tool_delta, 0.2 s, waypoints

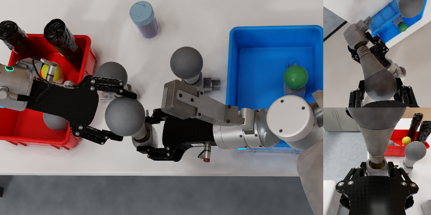R -180 728 238, -92 37 12, 12 -1 99, 44. L -195 627 239, 80 59 -10, 40 -41 82, 60. Camera 870, -19 91 36, 98 21 0

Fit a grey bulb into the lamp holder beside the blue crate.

R499499501500500501456 L513492512500499500459
